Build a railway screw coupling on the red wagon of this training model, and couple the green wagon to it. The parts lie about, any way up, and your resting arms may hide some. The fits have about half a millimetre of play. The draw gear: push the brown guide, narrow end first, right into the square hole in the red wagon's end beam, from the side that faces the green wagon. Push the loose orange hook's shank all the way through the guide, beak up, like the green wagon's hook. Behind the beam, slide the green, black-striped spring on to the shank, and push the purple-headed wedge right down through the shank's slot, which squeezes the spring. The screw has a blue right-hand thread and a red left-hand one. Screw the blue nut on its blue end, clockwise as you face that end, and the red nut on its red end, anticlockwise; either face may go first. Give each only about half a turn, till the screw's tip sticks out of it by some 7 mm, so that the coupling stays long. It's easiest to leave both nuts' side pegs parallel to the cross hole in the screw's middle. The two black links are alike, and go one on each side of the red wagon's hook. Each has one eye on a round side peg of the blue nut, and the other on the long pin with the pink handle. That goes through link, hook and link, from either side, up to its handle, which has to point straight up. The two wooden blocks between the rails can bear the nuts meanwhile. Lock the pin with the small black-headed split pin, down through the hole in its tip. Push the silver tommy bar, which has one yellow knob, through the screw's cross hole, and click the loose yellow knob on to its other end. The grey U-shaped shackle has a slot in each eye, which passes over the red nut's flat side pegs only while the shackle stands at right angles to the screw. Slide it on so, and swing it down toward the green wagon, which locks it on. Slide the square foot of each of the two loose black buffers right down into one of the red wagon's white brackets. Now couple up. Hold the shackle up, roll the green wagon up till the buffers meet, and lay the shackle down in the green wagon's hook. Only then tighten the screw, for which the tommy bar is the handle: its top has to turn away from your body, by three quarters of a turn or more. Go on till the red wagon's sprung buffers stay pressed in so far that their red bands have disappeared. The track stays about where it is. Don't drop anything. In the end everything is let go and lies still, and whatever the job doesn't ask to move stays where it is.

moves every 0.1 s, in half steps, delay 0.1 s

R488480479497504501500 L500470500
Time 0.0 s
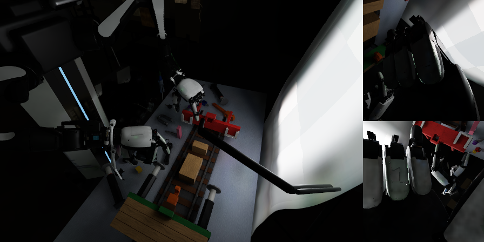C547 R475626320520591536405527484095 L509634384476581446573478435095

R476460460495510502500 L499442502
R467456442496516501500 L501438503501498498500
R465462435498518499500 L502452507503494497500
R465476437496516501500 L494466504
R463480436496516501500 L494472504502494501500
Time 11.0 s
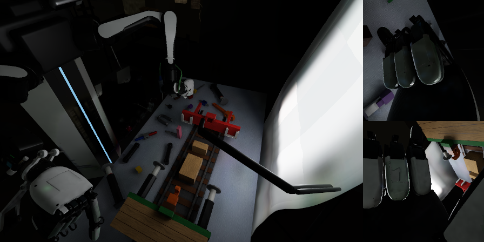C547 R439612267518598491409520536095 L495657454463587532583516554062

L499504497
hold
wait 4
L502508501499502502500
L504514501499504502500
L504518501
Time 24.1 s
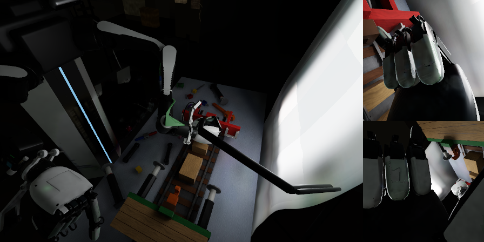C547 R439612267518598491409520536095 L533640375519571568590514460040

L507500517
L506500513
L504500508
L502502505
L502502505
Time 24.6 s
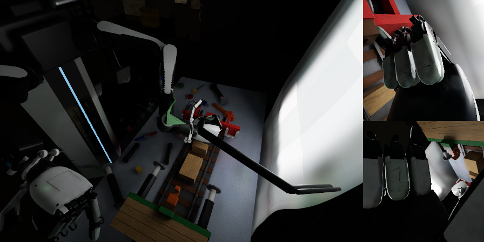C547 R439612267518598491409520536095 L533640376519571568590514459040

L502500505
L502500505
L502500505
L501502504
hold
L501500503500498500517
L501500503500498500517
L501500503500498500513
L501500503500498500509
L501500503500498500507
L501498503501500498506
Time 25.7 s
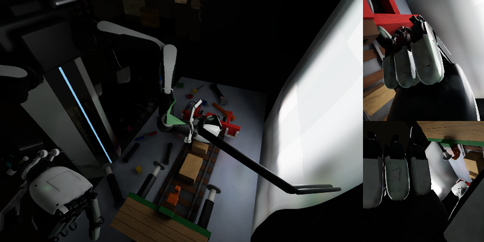C547 R439612267518598491409520536095 L533640376519571568590514459046

L501498503501500498505
L499500502500500500505
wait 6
L493486477500500500506
L483472452500500500506
L485474452498500499505
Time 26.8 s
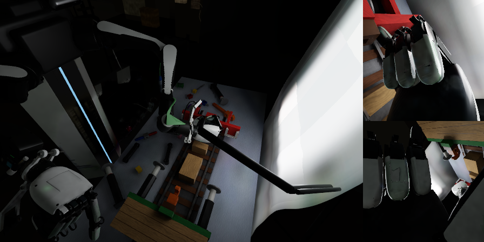C547 R439612267518598491409520536095 L533638376517569570591515462049

L506464445484496499505
L526454443472488497500
L547444457466482495500
L555440470467480493500
L555452489468480493500
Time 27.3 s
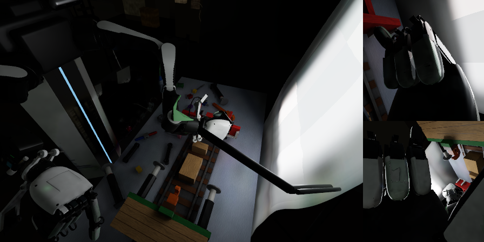C547 R439612267518598491409520536095 L538629368513580559595506470050

L553460499468480495500
L555468513468480495500
L558470522468480495500
L558476533468480493500
L558482541468480493500
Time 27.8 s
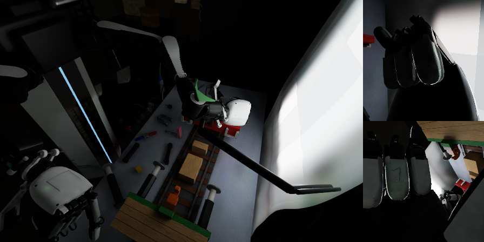C547 R439612267518598491409520536095 L553621373508593535600495492050

L553490548468480495500
L549496553468480495500
L546502558470482494500
L542508561472482495500
L527506539482490498500
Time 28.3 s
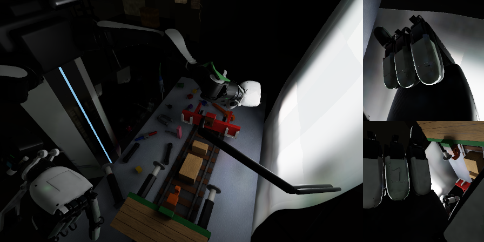C547 R439612267518598491409520536095 L564621385508599513599491511050

L521510537480490497500
L523520538472488495500
L516516529482492496500
L513518541484490497500
L514528545474486495500
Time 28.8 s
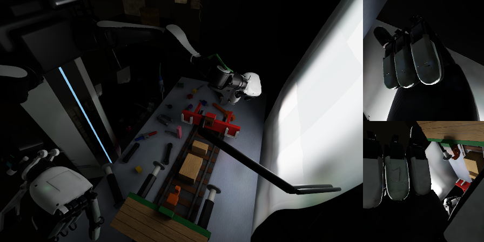C547 R439612267518598491409520536095 L570625398511599496596490528050

L507522528482492498500
L502528537484490499500
L502538537474486495500
L498530523482492498500
L490534528484492499500
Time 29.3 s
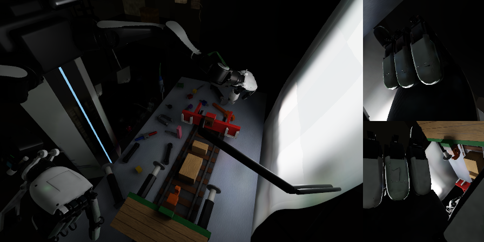C547 R439612267518598491409520536095 L570634409515597480591494541050

L486544523477488494500
L483540518484494499500
L483536513487496500500
L483536500486494497500
L477538498487496500500
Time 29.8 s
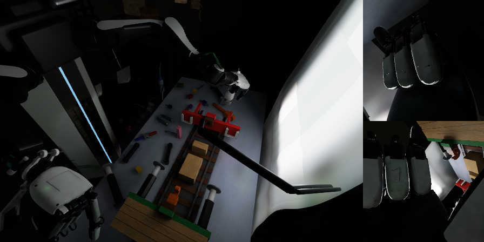C547 R439612267518598491409520536095 L568643415523592467585497552050

L479532493489498501500
L486522491493502502500
L492518487
L496518480
L497520478
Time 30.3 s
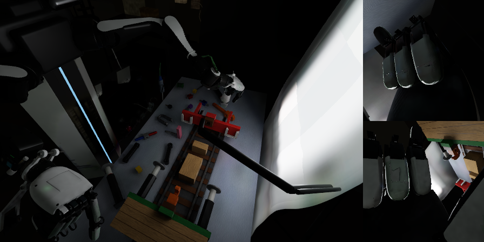C547 R439612267518598491409520536095 L566647417524590464584499555050

L498520476
L498520476
L498520476
L498516476
L497512478
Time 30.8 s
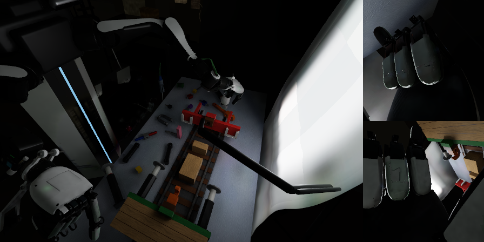C547 R439612267518598491409520536095 L566651417524590464584499555050

L495508477
L495506477
L497504478
L495504479
L496504480
L497504484
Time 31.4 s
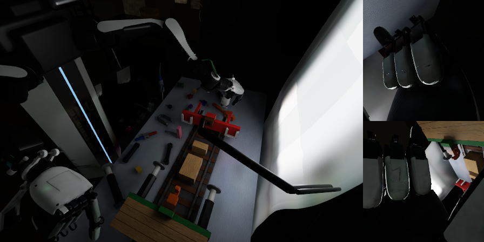C547 R439612267518598491409520536095 L566652416524590464584500554050

L498502489
L498500493
hold
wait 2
L501516496
L502532494501500498500
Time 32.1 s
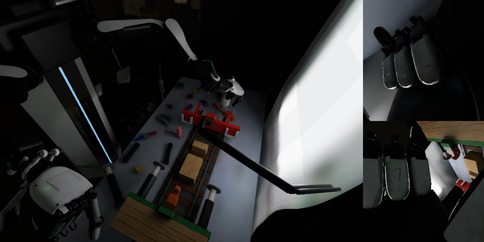C547 R439612267518598491409520536095 L566653414523590462585501553050

L500530494
L499526496
L503522497
L503522499
L501520498
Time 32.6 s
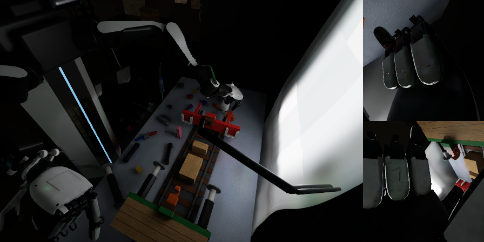C547 R439612267518598491409520536095 L566658413523590462585500553050

L501514498
L501514498
L503514499
L503516499
L501512498
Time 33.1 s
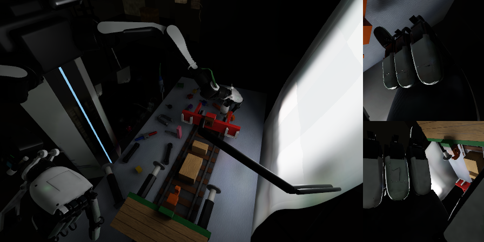C547 R439612267518598491409520536095 L566662412523590463585500553050

L500508500500502500460
L499502502501502498460
L501500503503502499461
L501500503502500501477
L499500502500500500477
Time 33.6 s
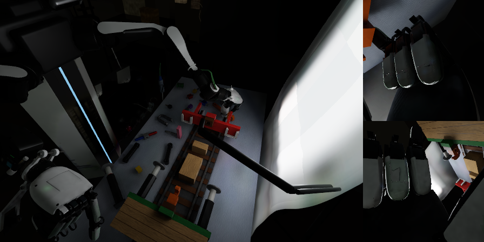C547 R439612267518598491409520536095 L566663412523590462585500552027

L499500502500500500477
hold
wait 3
L497468503
L494434504500502500490
L478406507499510497490
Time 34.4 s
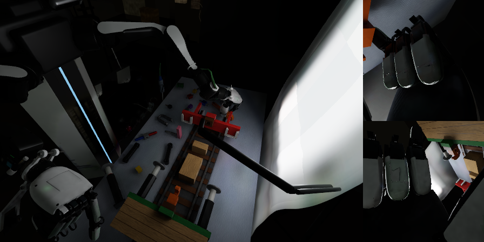C547 R439612267518598491409520536095 L565659411521590463586501551027

L461394514501516496490
L444398504501520498490
L436402489501520498490
L430412470499520497490
L426422456498520499490
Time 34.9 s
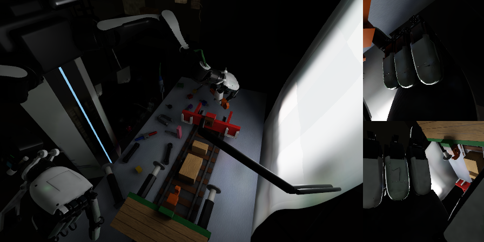C547 R439612267518598491409520536095 L552635410516591462593499536027

L433442449498520499490
L444456447496516499490
L447464450500516500490
L467476467500510500490
L467480461498510499490
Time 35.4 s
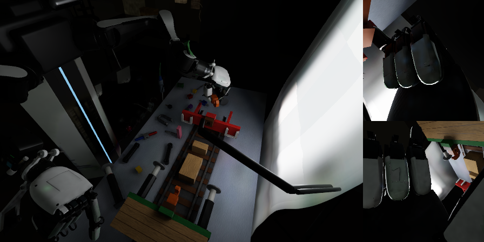C547 R439612267518598491409520536095 L540626400510591461597499523027

L459478452500512500490
L451472441500516500490
L450476432498518499490
L450480430498516499490
L451482432500516500490
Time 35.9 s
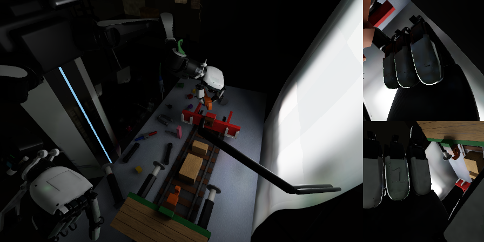C547 R439612267518598491409520536095 L529620388506592461599499513027

L453486429500518500490
L456488426500518500490
L457492428502516501490
L460496427501516498490
L459502422501518498490
